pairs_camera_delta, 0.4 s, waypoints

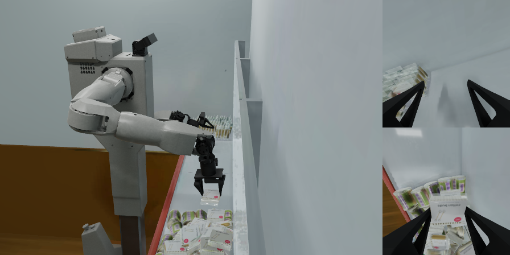R 78 253 1421, 13 92 37, 97 -4 -24, 66. L 119 26 2209, 93 37 4, -22 63 -75, 89. Camera 876, 0 -94 -34

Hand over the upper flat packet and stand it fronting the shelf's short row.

R: position x=-11 y=-66 z=+106 rotation rx=+21.2 ry=+14.9 rz=-5.8 grip=-5 | L: position x=-1 y=+1 z=-2 rotation rx=-0.2 ry=+0.0 rz=+0.1
